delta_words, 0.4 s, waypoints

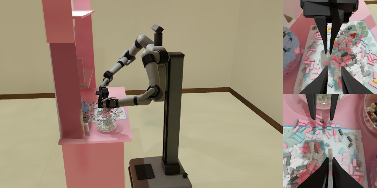R -305 744 1830, 4 74 -67, -97 -12 -19, 5. L -278 718 1765, -20 36 91, 98 7 19, 20. Base. Camera 850, 0 34 94, 100 0 0

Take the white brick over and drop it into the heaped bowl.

R right 5 up 6 near 4 tipnear 3 tipright 2 close 5 L left 1 down 2 away 12 tipaway 0 open 1 B500500500
